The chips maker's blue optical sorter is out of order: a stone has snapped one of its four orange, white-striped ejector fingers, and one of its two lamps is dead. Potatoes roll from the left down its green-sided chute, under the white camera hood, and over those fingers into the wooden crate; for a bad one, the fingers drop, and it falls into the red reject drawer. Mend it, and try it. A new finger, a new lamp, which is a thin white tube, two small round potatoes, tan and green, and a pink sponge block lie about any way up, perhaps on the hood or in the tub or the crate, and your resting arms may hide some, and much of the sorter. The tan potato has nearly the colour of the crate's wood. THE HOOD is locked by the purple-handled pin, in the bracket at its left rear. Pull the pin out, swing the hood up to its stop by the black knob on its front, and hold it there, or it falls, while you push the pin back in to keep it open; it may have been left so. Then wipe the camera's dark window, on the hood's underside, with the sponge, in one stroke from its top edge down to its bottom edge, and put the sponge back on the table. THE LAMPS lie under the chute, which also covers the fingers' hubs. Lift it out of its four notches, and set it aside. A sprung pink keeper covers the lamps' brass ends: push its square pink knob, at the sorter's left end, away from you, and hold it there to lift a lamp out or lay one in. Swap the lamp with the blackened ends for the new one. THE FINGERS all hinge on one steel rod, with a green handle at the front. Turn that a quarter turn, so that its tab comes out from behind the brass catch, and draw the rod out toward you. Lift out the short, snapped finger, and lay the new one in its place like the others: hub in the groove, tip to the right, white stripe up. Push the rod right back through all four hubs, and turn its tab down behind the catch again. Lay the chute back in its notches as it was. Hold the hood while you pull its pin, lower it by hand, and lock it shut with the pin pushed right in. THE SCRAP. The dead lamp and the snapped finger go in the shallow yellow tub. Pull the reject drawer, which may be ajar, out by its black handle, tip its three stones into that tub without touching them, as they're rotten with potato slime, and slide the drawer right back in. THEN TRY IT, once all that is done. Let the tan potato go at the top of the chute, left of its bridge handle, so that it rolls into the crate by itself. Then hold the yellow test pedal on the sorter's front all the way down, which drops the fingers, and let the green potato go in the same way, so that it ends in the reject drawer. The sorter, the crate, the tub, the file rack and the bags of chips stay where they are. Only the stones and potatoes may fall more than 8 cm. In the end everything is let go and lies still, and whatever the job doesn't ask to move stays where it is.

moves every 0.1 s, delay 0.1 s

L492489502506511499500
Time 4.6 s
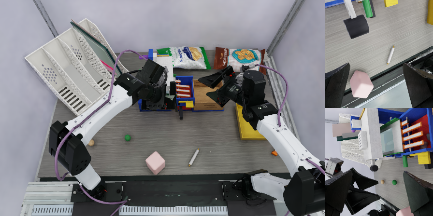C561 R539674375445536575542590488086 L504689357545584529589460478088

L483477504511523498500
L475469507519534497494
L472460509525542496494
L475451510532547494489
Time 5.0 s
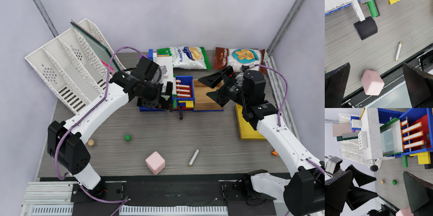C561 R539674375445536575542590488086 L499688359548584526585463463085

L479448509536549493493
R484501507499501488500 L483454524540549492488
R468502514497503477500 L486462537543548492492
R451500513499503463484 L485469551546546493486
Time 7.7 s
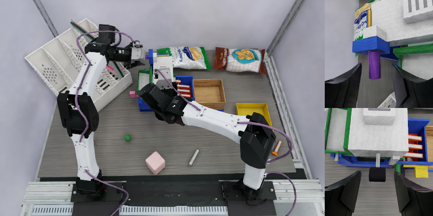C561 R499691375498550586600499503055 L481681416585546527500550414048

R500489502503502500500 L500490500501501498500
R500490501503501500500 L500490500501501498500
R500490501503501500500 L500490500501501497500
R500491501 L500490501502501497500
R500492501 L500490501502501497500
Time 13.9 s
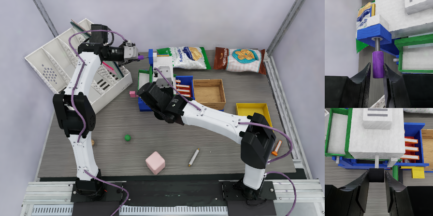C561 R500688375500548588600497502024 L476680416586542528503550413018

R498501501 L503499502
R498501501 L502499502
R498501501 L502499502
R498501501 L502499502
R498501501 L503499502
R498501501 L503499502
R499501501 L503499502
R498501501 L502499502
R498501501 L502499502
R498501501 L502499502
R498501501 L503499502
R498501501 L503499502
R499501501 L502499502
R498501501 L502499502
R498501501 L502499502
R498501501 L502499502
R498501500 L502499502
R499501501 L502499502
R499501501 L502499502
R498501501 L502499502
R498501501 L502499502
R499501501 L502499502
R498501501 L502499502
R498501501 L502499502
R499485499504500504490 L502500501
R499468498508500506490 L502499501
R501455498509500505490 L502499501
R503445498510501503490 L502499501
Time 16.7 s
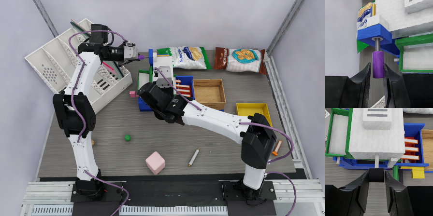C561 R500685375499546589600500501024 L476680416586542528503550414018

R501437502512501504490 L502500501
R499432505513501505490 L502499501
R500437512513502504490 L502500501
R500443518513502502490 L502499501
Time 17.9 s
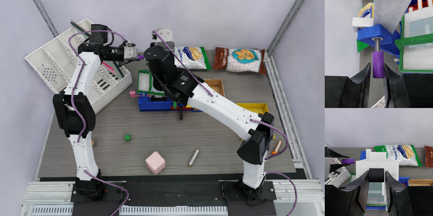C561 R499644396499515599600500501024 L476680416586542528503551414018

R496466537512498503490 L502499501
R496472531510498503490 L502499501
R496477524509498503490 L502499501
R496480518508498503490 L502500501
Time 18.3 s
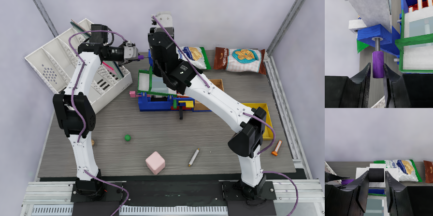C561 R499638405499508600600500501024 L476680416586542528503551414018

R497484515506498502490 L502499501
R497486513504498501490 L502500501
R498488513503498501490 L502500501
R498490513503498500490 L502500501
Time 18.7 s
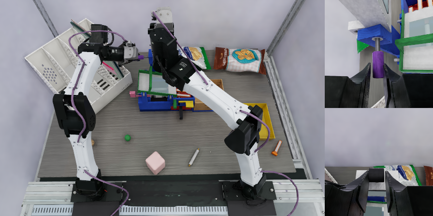C561 R499636410499505600600500501024 L476680416586542528503551414018

R498493510 L502500501
R498493508501498499490 L502499501
R499494506 L502500501
R498494505 L502500501
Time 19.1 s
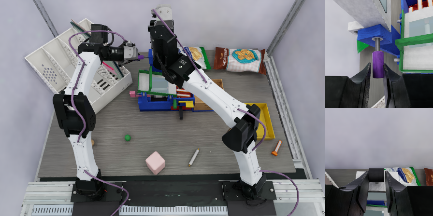C561 R499636411499504600600500501024 L476680416586542528503551414018

R497495504502499500490 L502500501
R497495503503499501490 L502499501
R497495503503499501490 L502500501
R497495504503499501490 L502500501
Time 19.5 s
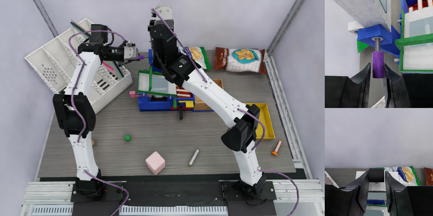C561 R499636411499505600600500501024 L476680416586542528503551414018

R497495504503499501490 L502500501
R497495504503499501490 L502500501
R497495504503499501490 L502500501
R497495504503499501490 L502500501
R497495504503499501490 L502499501
R497495504503499501490 L502500501
R497495504503499501490
R497495504503499501490
R497495504503499501490
R497495504503499501490
R498495504503499501490 L506495504501500499490
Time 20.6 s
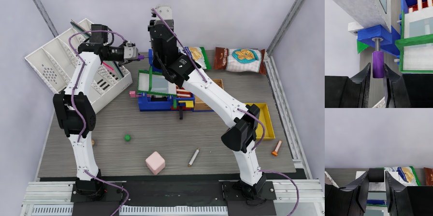C561 R499636411499505600600500501024 L476680416587542527503551414018

R498495504503499501490 L511491508502499500490
R498495504503499501490 L514490507
R498495504503499501490 L516489507503498500490
R498495504503499501490 L516489507504498500490
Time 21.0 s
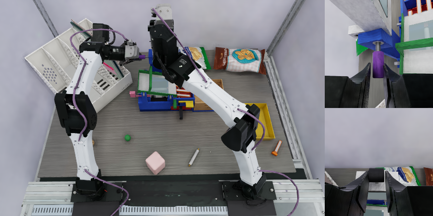C561 R499636411499505600600500501024 L478679417587541526502549413018

R498495504503499501490 L514489507504498500490
R498495504503499501490 L514489507505498500490
R498495504503499501490 L511489507505498500490
R498495504503499501490 L508489507505498501490
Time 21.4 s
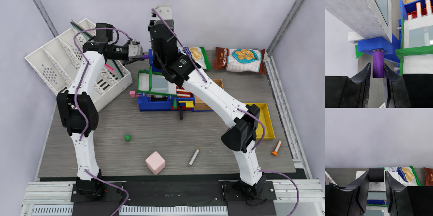C561 R499636411499505600600500501024 L481679417587542526503548412018

R498495504503499501490 L506491505505499501490
R498495504503499501490 L504493503505500501490
R498495504503499501490 L504495501504500501490
R498495504503499501490 L504495501504500501490
R498495504503499501490 L504495501504500501490
R498495504503499501490 L504495501504500501490
R498495504503499501490 L504495501504500501490
R498495504503499501490 L504495501504500501490
R498495504503499501490 L504495501504500501490
R498495504503499501490 L503495501504500501490
R498495504503499501490 L503496501504500501490
R498495504503499501490 L503496501504500501490
R500497497501500501490 L504496501503500500490
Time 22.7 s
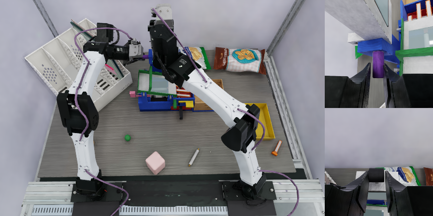C561 R499636411499505600600500501024 L481679417587542526503548412018

R502500490500500500490 L504496501
R501501487500500502490 L504496501503500500517
R500502483499500503490 L504496501503500500517
R500502485498500503521 L504496501503500500516
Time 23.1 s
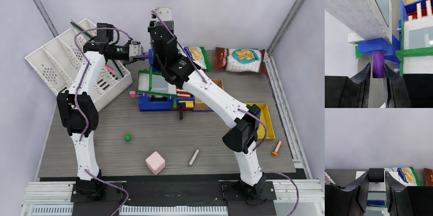C561 R499636411499503600600500501024 L482678417588540526503550413024

R500501488498500503521 L498503496
R500500490498500503520 L491507497495497502500
R502502491 L490507497495497502500
R504504492497500500500 L491507497495497502500
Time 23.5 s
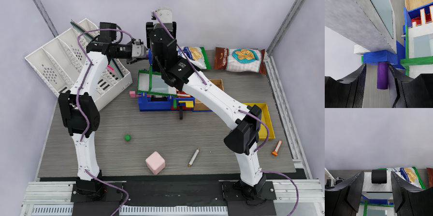C561 R498636409499502600600503501044 L486676418589538526501554416033

R505504492496500499500 L490507497495497502500
R505505492496500498500 L490507497495497502500
R505504492496500498500 L481496493495498501500
R505504492496500498500 L473485489496498500500
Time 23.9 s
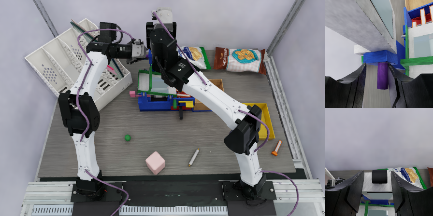C561 R498636409499502600600504501044 L486676418589538526501554416033

R506504478496500498500 L467481485496498500500
R507503464496500498500 L462479483496498501500
R524508456491498493500 L467486471496498501500
R540507455488497490500 L474495460496498502500
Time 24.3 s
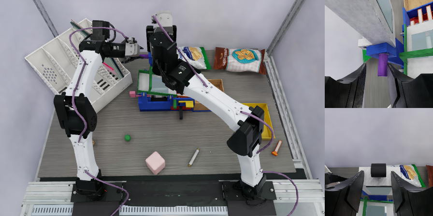C561 R498638405498504600600502502044 L480671415590536526501555417033

R562510460484497487500 L488509442489493506500
R573517462480497484500 L499517435485489509500
R576532465476497483500 L508526451481476515500
R573547465472496482500 L513534469478465521500
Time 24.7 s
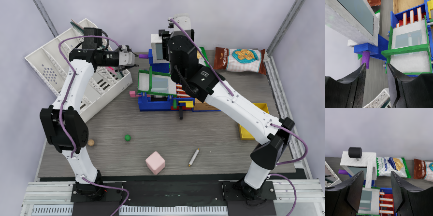C561 R518632393497512599600496503044 L479668396587540527502553415033

R567566469469494481500 L509536484478453521500
R563578473467493481500 L499538492479444519500
R560583472467494484500 L486534496484437512505
R557583469467494487500 L480524499490433507505
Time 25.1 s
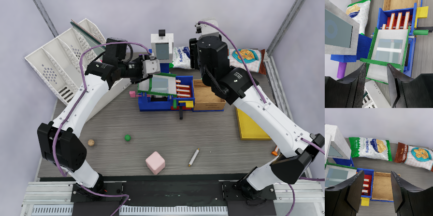C561 R536642388498529596599486506044 L490672388571556542518544412033

R553579461467494491500 L479525512497433501500
R552574455468495495500 L481529523501433497500
R548571448468496498500 L481530527505436493500
R545570443467496500505 L482527526507440490500
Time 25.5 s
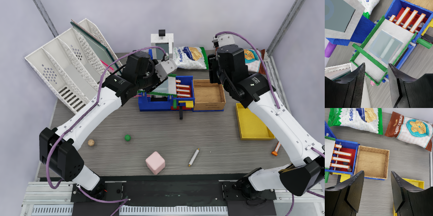C561 R554660382499550586598483511044 L494675386545557569557541429036

R539570437466496503505 L483522520510445488500
R536570433466497505500 L484516515512449486500
R529567431467498506500 L483517512514452485500
R523561430469498508500 L482519511515454483500
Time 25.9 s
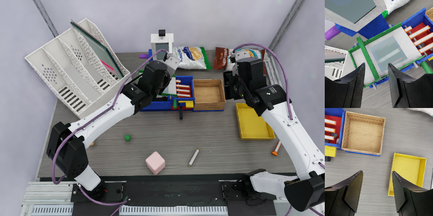C561 R567676369498568573599490513048 L496678389520546587585536461036

R514550437472498508500 L477530517510463488500
R509543443475498508500 L472539522506472492500
R503532456480498505500 L473533520503480497500
R500526466483498503500 L474527514501484501500
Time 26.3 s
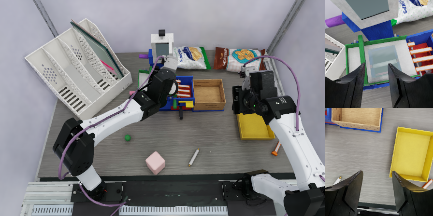C561 R574686357493578562599499512048 L497682391505535594596524485036

R498513482489498501500 L475511507502486503500
R498505496494499500500 L475502501503487504500
R499505496494499500500 L475505500501487505500
R499505495494499500500 L475507499500488506500
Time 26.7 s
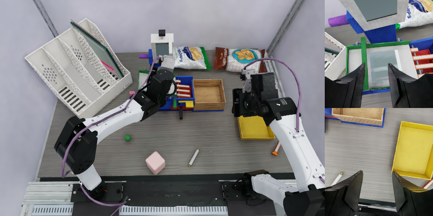C561 R573687356491580560599501513048 L495682394502531595597522491036

R500505493495499500500 L475507500499488505500
R500504491494499500500 L476507500499489505500
R500505490494499500500 L477507500499490505500
R500505489494499500500 L477508500499490505500
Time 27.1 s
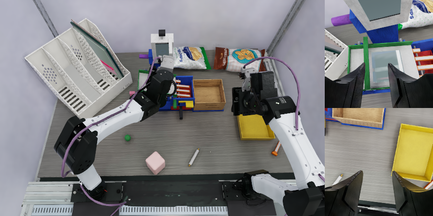C561 R573687357491579561599501513048 L495682394501531595597522492036

R500505489494499500500 L477508500499490505500
R500505489494499500500 L478508500499490505500
R500506489494499500500 L478509499499490505500
R500506489493500500500 L478509499498490505500
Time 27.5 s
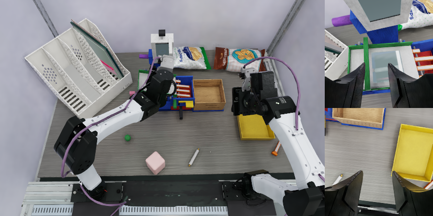C561 R573687357491579561599501513048 L495682394501530595597522492036

R500506489493500500500 L477509499498490505500
R500506489494500500500 L477509500498490506500
R501506489493500500500 L477509499498490506500
R501506489493500500500 L478510499498490506500
R500506489493500500500 L478509499498490506500
R500506489493500500500 L477510499498490506500
R500506489493500500500 L477509500498490506500
R501506489493500500500 L477509500498490506500
R501506489493500500500 L477510500498490506500
R500506489494500500500 L477510499498490506500
R500506490494500500500 L478510499498490506500
R500506490494500500500 L478509499498490506500
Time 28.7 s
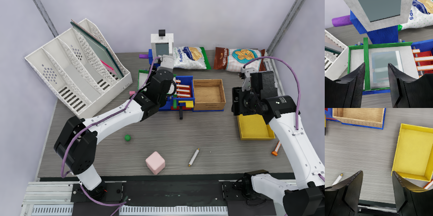C561 R573687357491579560599501513048 L495682394501530595597522492036

R501506490494500500500 L477510499498490506500
R501506490494500500500 L477510500498490506500
R501506490494500500500 L477510500498490506500
R500506490494500500500 L474512499497489506500
R500506490494500500500 L472513499496489507500
R500505491495500500500 L471515498495488507500
R500504493496500500500 L472515498495489507500
R500504494496500500500 L473514498495489507500
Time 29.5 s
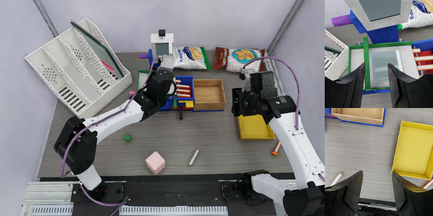C561 R573687356491580559599501513048 L495682393501531595597522492036

R500504494496500500500 L477509499498490506500
R500504494496500500500 L481506500500491505500
R500504494496500500500 L481505500500490505500
R500503494497500500500 L480505500500490504500
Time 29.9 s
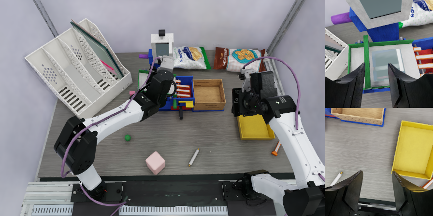C561 R573688356491581558599501513048 L495682393501532595597522492036

R500503495 L478507501499490505500
R500502496 L478507501499490505500
R500502497 L478507501499490505500
R500501497 L479507500499490505500
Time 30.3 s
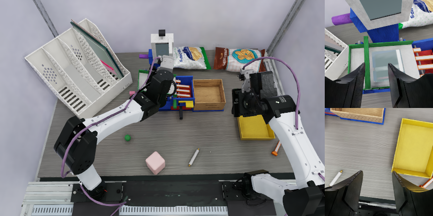C561 R573688355491582557599501513048 L495682393501531595597522492036

R500501497 L479507500499490505500
R500501497 L479507500499490505500
R500501497 L478507501499490505500
R500501498 L478507501499490505500
R500501498 L480507500499491505500
R500501498 L482507499499492505500
R500501498 L483507499499492505500
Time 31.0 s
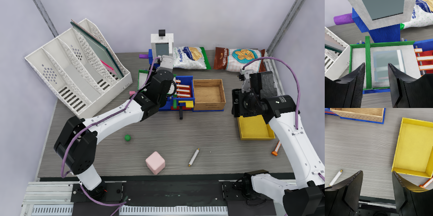C561 R573688355491582557599501513048 L494682393499531595597522493036

R500501498 L483508499499492505500
R500501498 L483508499499492504500
L483508500499492504500
L483508500499492504500
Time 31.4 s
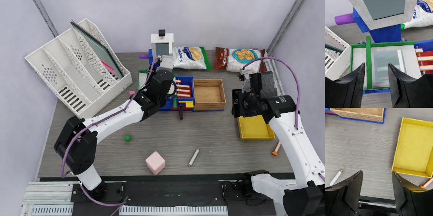C561 R573688355491582557599501513048 L494682393499531595597523494036

L483508500499493504500
L483508499499493505500
L484508499499493504500
L484507499499493504500
L484507500499493504500
L484507500499493504500
L484507499499493504500
L484507499499493504500
L477511498497490506500
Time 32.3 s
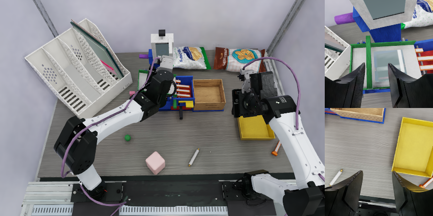C561 R573688355491582557599501513048 L494682393499531595597523494036

L472514498496488507500
L468516497495487508500
L469516497495488508500
L472514498496489507500
L474513498497490507500
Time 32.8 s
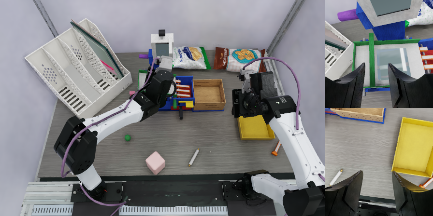C561 R573688355491582557599501513048 L492683393495532595597525496036

L480510498498492505500
L483508499498493504500
L486506500499494504500
L489504500500495503500
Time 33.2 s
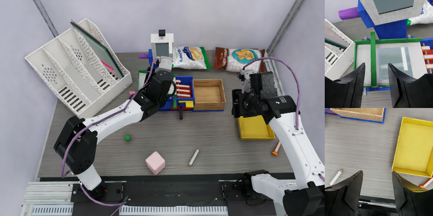C561 R573688355491582556599501513048 L491684393495532595597525497036

L491502501500496502500
L494501501501497501500
L493502501500496502500
L492503500500496502500
L490504500499496503500
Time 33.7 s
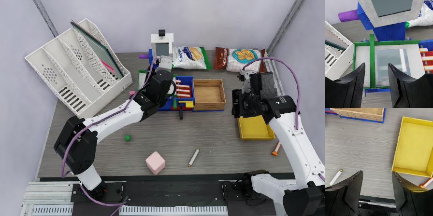C561 R573688355491582556599501513048 L492683393496531595597524497036

L489504500499495503500
L489504500499495503500
L489504500499495503500
L489504500499495503500
L489504500499495503500
L489504500499495503500
L489504500499495503500
L489504500499495503500
L491504500499496503500
L493504499499497503500
L495504499499498502500
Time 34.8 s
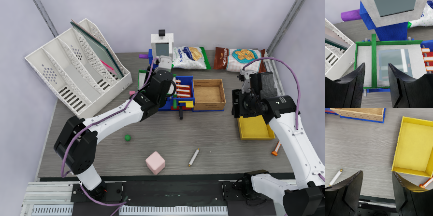C561 R573688355491582556599501513048 L491683393493531595597525499036

L496504500
L497504500
L497504500
L497504500
L497504500
L497504500
L497504500
L497504500
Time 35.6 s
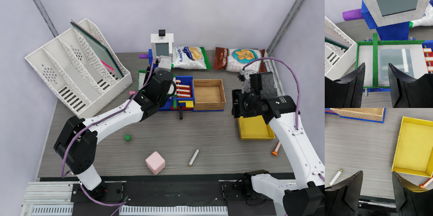C561 R573688355491582556599501513048 L490683393493531595597525499036

L498503500
L498503500
L498503500
L498503500
L493519507498498500500
L488535513497497500500
L486543517497497498500
L489545519497498496500
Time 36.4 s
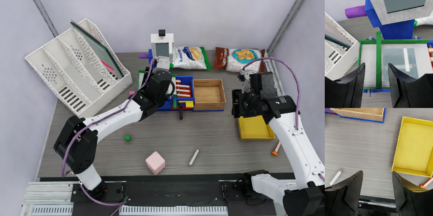C561 R573688355491582556599501513048 L486688395488532594596527503036

L499532514499501495500
L506516509501502495500
L510506506502503495463
L509504505501503496463
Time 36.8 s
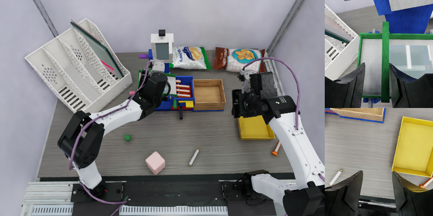C561 R573688355491582556599501513048 L483695398487534593597526504031

L508507503500502497475
L502508503499500499490
L501508503500500499491
L501507503500500499491
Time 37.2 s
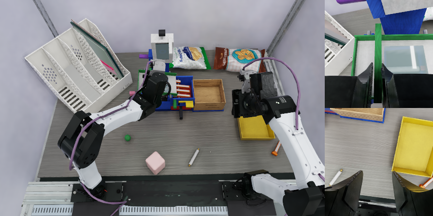C561 R573688355491582556599501513048 L485694398490534594597523502010

L501497499505499501491
L500488495510499502491
L500484494511499502491
L498480494511498502491
L499472496508498501491
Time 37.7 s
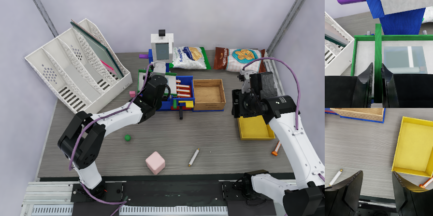C561 R573688355491582556599501513048 L486694397490529595597524503010

L499463497506498501491
L502460497504499498491
L505457497502500496491
L505453497502500495491
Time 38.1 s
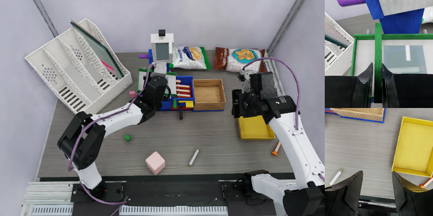C561 R573688355491582556599501513048 L486693397490529595597526502010

L504453497501499495491
L505456496500500495491
L505459495498500495491
L502460489499499496491
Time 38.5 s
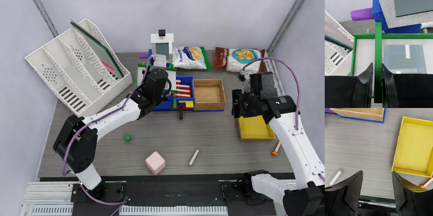C561 R573688355491582556599501513048 L485684396489531594597526502010

L500458484500497496491
L499467473500498498491
L498476466500498499491
L497484455501497498491
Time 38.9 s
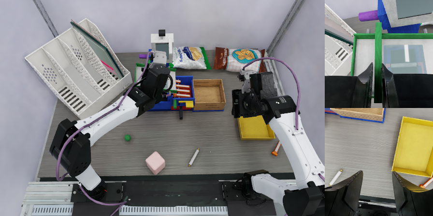C561 R573688355491582556599501513048 L485678391488535593596527502010

L495490447501495497491
L487506438500491496491
L481516435499488495491
L469522435501484495491
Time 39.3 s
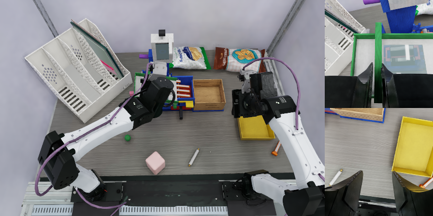C561 R573688355491582556599501513048 L485676375488536592597526503010

L462523435504483496491
L451528446507480495491
L444532456508477494491
L435538471509473493491
